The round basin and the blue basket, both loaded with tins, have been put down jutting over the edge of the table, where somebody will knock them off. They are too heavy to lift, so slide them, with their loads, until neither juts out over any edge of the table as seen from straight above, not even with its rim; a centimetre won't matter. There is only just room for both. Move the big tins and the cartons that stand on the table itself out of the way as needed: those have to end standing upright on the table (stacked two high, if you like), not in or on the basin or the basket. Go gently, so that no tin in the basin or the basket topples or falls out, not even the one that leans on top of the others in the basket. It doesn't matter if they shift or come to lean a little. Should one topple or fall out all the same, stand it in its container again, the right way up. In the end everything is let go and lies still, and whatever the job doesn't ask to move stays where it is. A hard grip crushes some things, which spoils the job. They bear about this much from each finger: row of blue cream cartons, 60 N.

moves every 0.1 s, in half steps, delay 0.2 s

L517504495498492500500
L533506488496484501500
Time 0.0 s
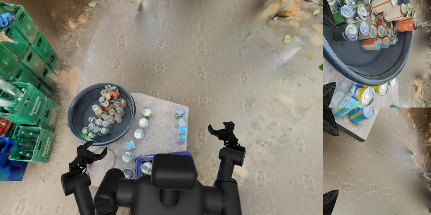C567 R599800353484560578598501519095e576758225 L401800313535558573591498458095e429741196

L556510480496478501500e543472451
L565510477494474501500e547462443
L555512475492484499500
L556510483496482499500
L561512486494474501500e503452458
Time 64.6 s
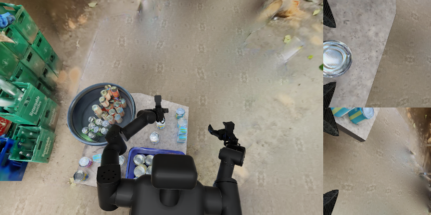C567 R599800353484560578598501519095e576758225 L492819385498585552600500505094e436736296

L423438466504510499460
L423462466504508501460e414490456
L432474470504508501473e432492458
L440482469500506498489
L436484472502506500500
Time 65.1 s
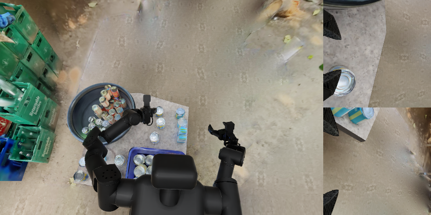C567 R599800353484560578598501519095e576758225 L475806378502583555600500496051e412731289

L436484472502508500500
L440488473502506500500
L447488478502504500500
L459490481
L466490486500504500500
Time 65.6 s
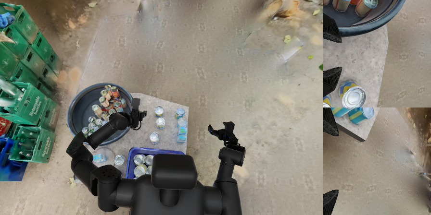C567 R599800353484560578598501519095e576758225 L459802371506583556600499491048e399726280

L473492489
L483496493
L489496494502502500500e492500486
L489496494
L485498493
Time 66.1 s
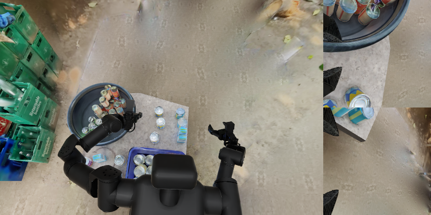C567 R599800353484560578598501519095e576758225 L454801369507582557599500488048e393721276

L489496494
L491496496
L491496496
L489496496500502500500
L492496497
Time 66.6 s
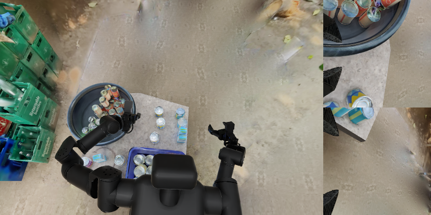C567 R599800353484560578598501519095e576758225 L450800367507582557599500488048e391720274

L496498499
hold
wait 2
L500520500
L498542502
L499554496
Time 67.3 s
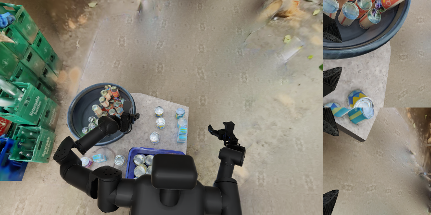C567 R599800353484560578598501519095e576758225 L449801367507582557599500487048e390720273

L499552496
L501538496
L501526496
L500512498500500500462
L500506500500500500462
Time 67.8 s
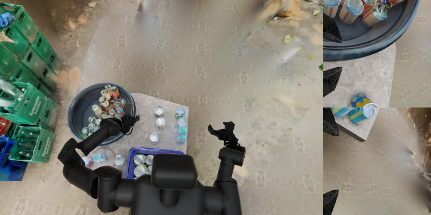C567 R599800353484560578598501519095e576758225 L449811367507582557599500487048e392724273

L500502500500500500470
L504500499500500498483
L504500499500500498483
L502502500498500500483
hold
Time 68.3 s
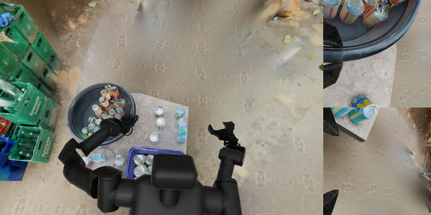C567 R599800353484560578598501519095e576758225 L448812367507582557599500487028e393724272

hold
L506500499
L511500498
L514500499
L518500499
